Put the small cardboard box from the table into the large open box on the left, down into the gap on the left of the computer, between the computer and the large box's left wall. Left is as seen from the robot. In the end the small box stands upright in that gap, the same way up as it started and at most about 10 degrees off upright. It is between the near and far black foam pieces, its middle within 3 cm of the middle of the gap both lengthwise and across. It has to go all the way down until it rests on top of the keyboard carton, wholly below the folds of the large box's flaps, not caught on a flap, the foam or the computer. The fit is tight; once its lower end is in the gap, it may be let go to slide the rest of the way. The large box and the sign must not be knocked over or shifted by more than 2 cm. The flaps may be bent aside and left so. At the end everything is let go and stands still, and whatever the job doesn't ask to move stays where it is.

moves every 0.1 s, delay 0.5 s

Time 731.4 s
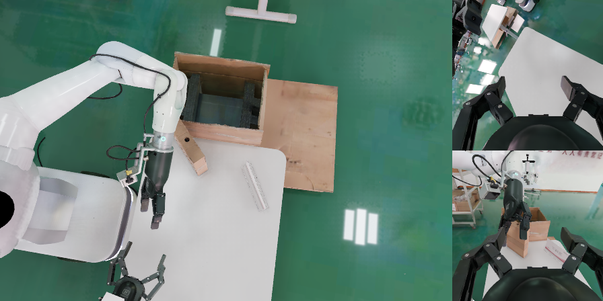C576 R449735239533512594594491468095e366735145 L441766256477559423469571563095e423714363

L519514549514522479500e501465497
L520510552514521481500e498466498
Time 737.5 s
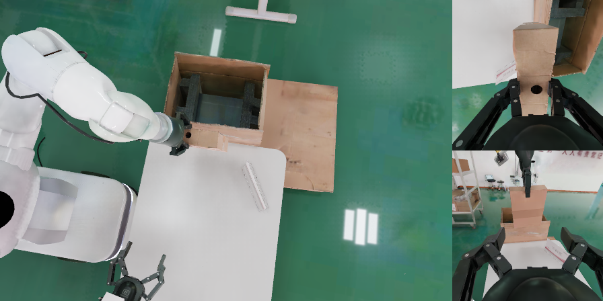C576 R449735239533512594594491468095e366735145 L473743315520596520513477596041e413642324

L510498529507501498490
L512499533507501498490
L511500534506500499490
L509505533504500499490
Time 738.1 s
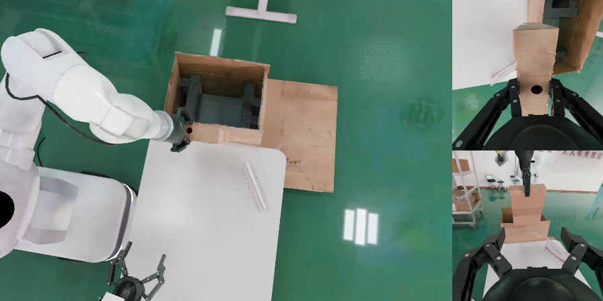C576 R449735239533512594594491468095e366735145 L474742321521594526514471595042e413642324

L507506523
L505511521
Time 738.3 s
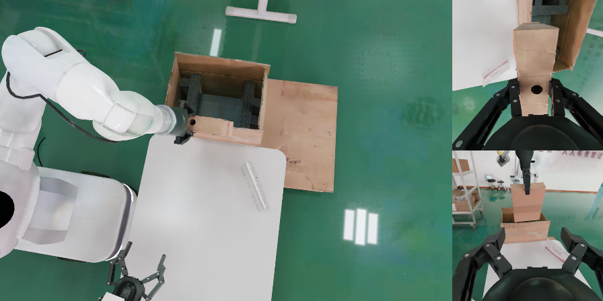C576 R449735239533512594594491468095e366735145 L477742328522593531514466593042e413642326

L506516525500501499490
L506519534
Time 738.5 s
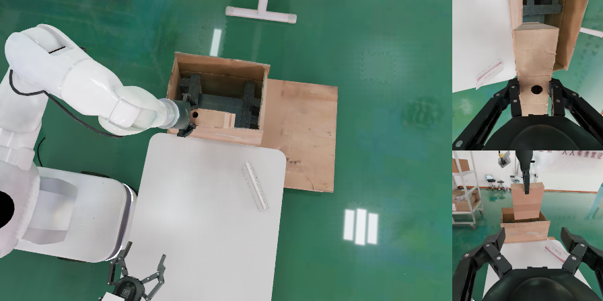C576 R449735239533512594594491468095e366735145 L478744335522592533513464592042e413643328

L504512521
L505514519
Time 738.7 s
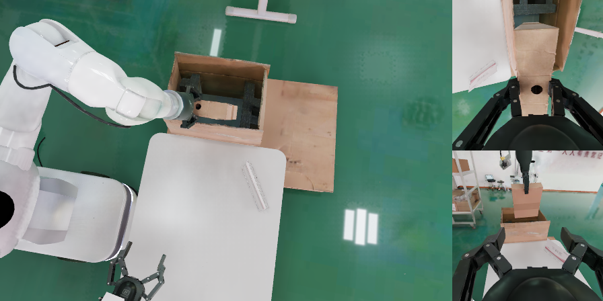C576 R449735239533512594594491468095e366735145 L480745341522592534512463592042e414645331

L505521522
L504525529499500500490
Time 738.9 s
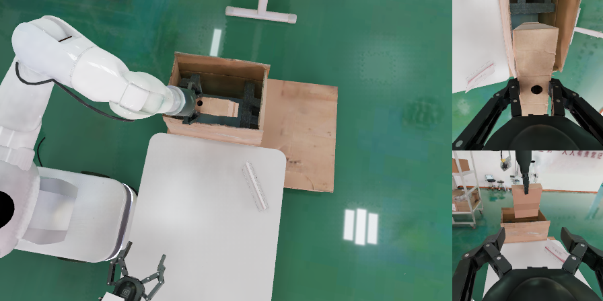C576 R449735239533512594594491468095e366735145 L481748345523591533513463592043e414646335

L503517518
L504517517498499500490
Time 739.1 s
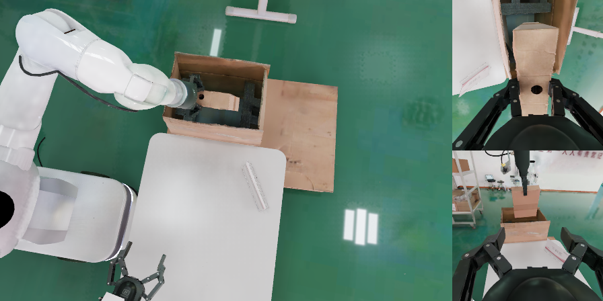C576 R449735239533512594594491468095e366735145 L482751351523591534513463592043e414648339

L505523520
L503528527498500500490
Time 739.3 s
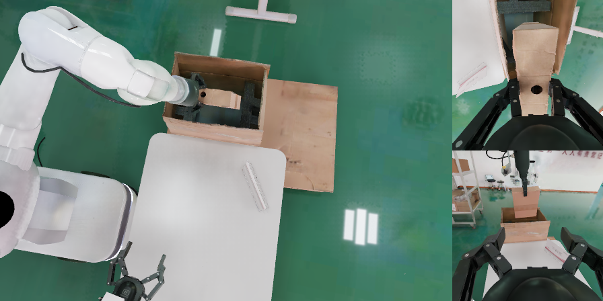C576 R449735239533512594594491468095e366735145 L483755355524591533513463592043e414650343

L502518517
L502518517498500500490
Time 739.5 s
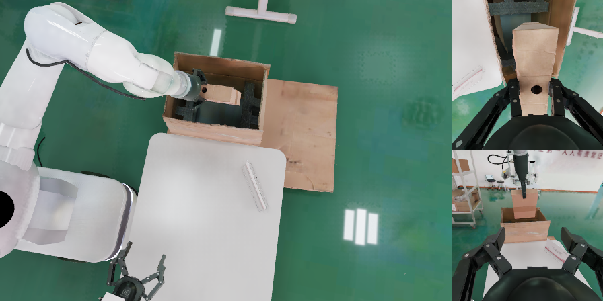C576 R449735239533512594594491468095e366735145 L483759359523592533513464592043e414652346

L505522520497500500490
L503527527497499500490
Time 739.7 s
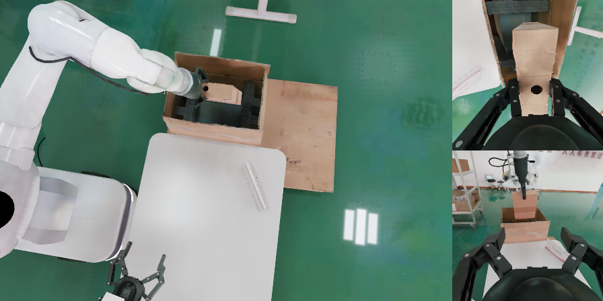C576 R449735239533512594594491468095e366735145 L484763363523592532513465593043e414655350

L502518518
L503518517498499500490
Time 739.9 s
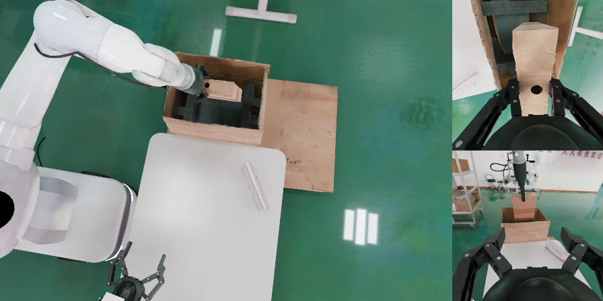C576 R449735239533512594594491468095e366735145 L484768368523592530514466593043e414658354

L505522521497500500490
L503526525496499501490
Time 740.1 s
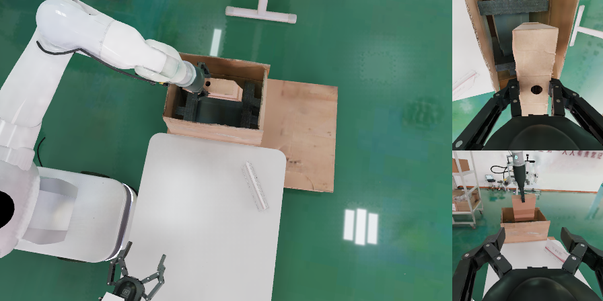C576 R449735239533512594594491468095e366735145 L485773372523593528514468594043e414662357

L503526524496499500490
L504527524496499500490
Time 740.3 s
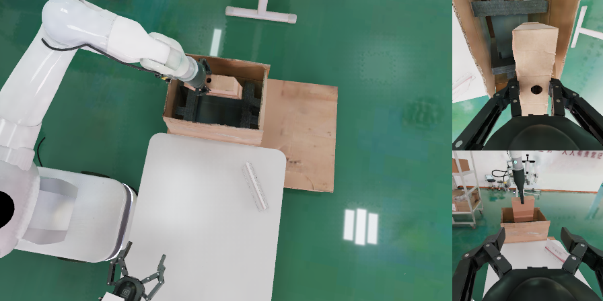C576 R449735239533512594594491468095e366735145 L485776375523593528513469594043e414664359

L502522520497499500490
L502522519497499500490
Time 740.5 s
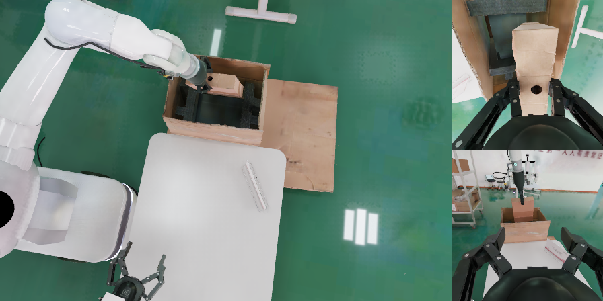C576 R449735239533512594594491468095e366735145 L487781381523594526514471595043e415668362

L504525519496500500490
L502518515
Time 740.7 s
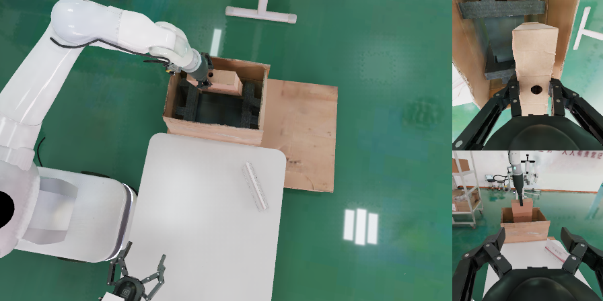C576 R449735239533512594594491468095e366735145 L487784385523594524514472595043e415672364

L501520512
L504524513498500500490
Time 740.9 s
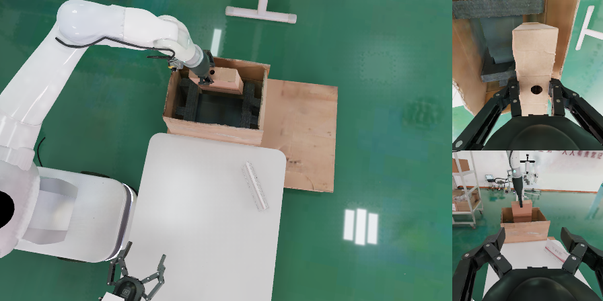C576 R449735239533512594594491468095e366735145 L488790390522595522514475596043e416677366

L502529513
L500529512
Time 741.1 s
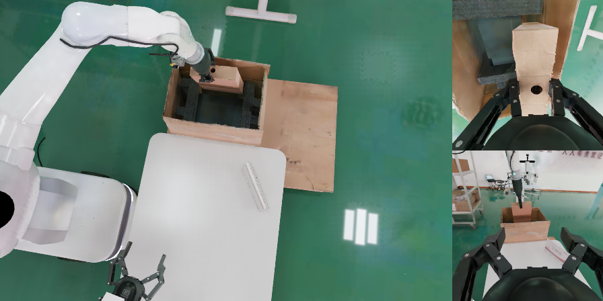C576 R449735239533512594594491468095e366735145 L489794394522595520515476596043e417680367

L500528508
L501527506
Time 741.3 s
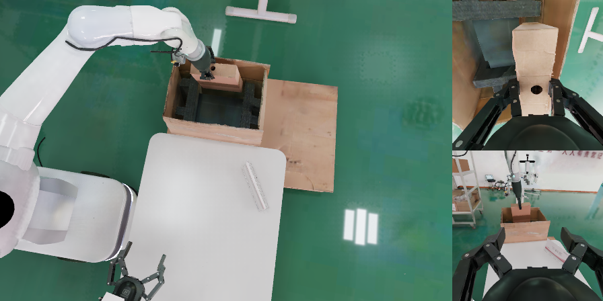C576 R449735239533512594594491468095e366735145 L489797395522596519514478596042e418684367

L501515504
L502513503
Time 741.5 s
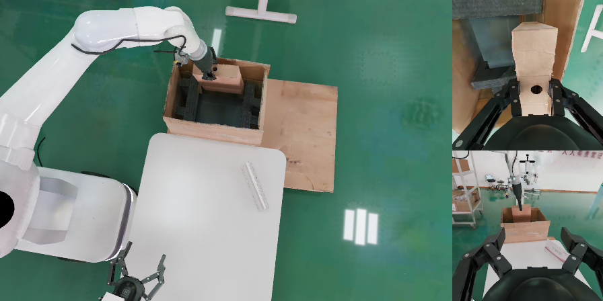C576 R449735239533512594594491468095e366735145 L489804398522596517514480597042e420689366

L503514503
L501516503
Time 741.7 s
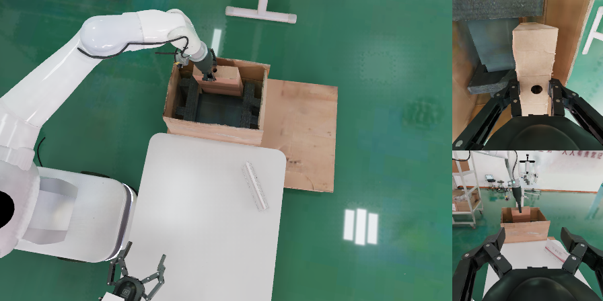C576 R449735239533512594594491468095e366735145 L489810399522596517514480597042e421693366

L501509503
L502507502
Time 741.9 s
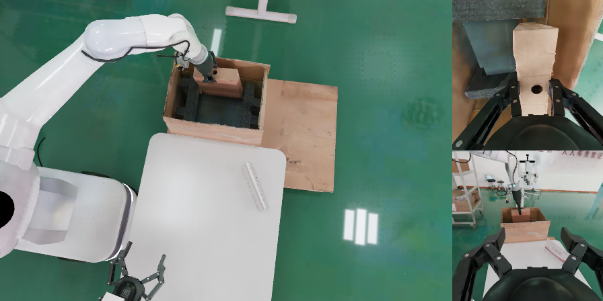C576 R449735239533512594594491468095e366735145 L489813399521596517514479597042e422695366

L502507502
L501508502
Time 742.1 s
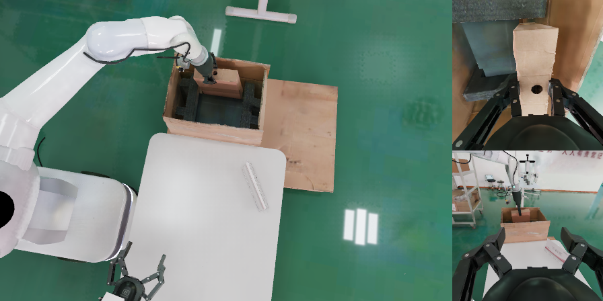C576 R449735239533512594594491468095e366735145 L489817399521596517514479597042e422697366

L501507502
L501507502
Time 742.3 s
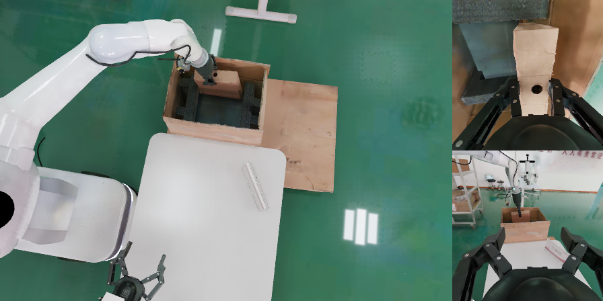C576 R449735239533512594594491468095e366735145 L489818399521596518514479597042e423699365

L501507501
L501506501
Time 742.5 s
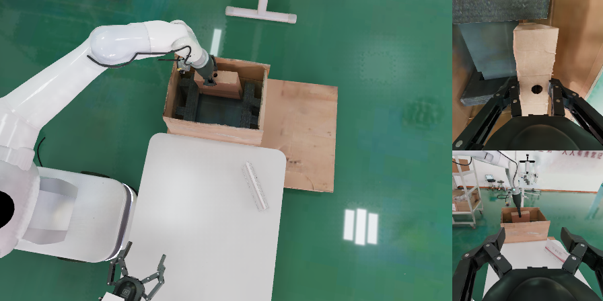C576 R449735239533512594594491468095e366735145 L489820399521596518514479597042e423700365

L501503502
L501501502
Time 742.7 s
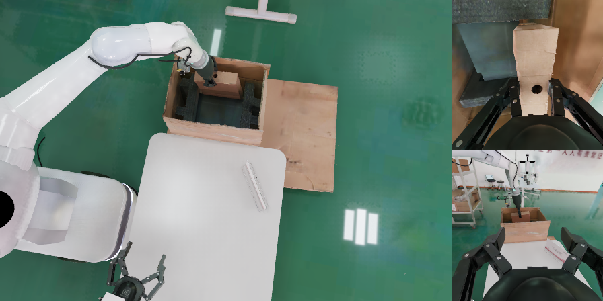C576 R449735239533512594594491468095e366735145 L489821399522596518514479597042e423701365

L501500502
L501500502
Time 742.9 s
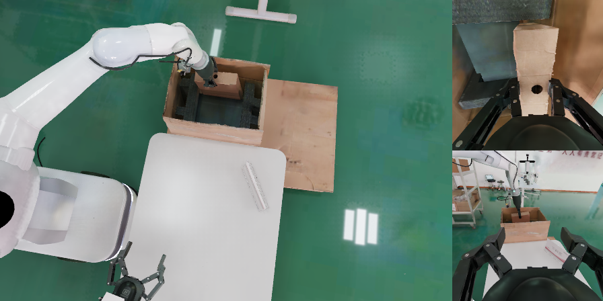C576 R449735239533512594594491468095e366735145 L489822399522596518514479597042e423702365

L501500502
hold
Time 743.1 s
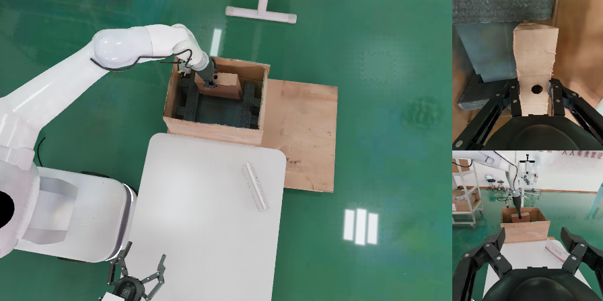C576 R449735239533512594594491468095e366735145 L489823399522596518514479597042e423702364

hold
hold
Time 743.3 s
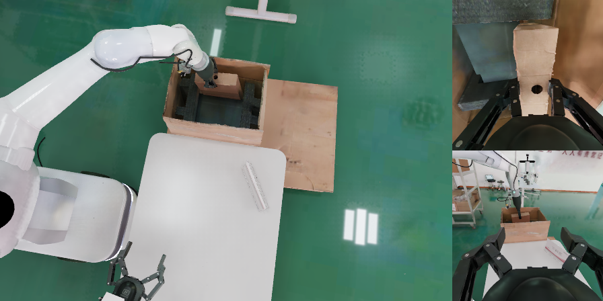C576 R449735239533512594594491468095e366735145 L489823399522596518514479597042e424703364

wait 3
L500499501500500500518
L500499501500500500518
L500500501500500500515
L498502495
L498501495
L499500496
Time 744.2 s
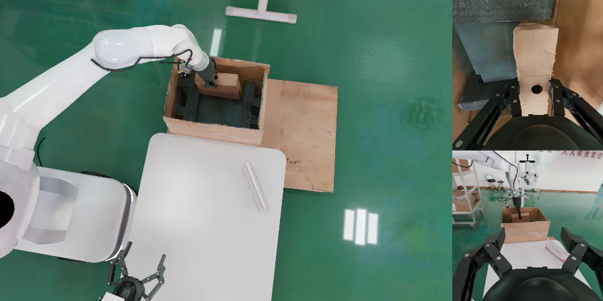C576 R449735239533512594594491468095e366735145 L490823399522596518514479597043e424703364

L500500500
L497493498
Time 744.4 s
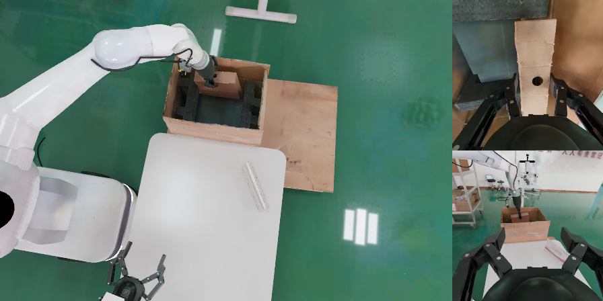C576 R449735239533512594594491468095e366735145 L490823401522596519514478597059e424703364

L495485496
L495469494
